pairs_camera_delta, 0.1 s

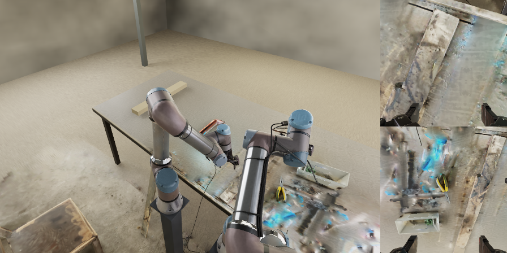R 478 110 1053, 30 44 85, -80 -37 47, 87. L 241 265 1460, 17 81 56, -92 -6 38, 87. Camera 1220, 0 -78 -62

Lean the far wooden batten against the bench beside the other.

R: grip=+1 | L: position x=+30 y=+69 z=-43 rotation rx=+4.5 ry=+9.7 rz=+16.4 grip=+1
